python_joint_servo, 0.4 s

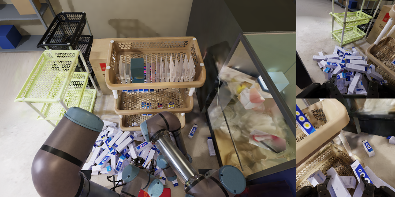R joints 122 7 116 -248 -128 -111, 365 -192 -315, 71 -27 -65, -60 -72 -35, 65. L joints -20 -67 133 -115 -71 8, 126 92 -40, 51 47 -72, 78 -61 16, 60. Camera -114 -22 1028, 56 0 -83, -1 -100 -1
right.servo_j([2.127, 0.124, 2.017, -4.328, -2.229, -1.943])
right.gripper.move(0.065)
left.servo_j([-0.353, -1.172, 2.328, -2.001, -1.238, 0.140])
left.gripper.move(0.060)

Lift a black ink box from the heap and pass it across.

right.servo_j([2.123, 0.248, 1.922, -4.241, -2.259, -2.393])
right.gripper.move(0.064)
left.gripper.move(0.059)
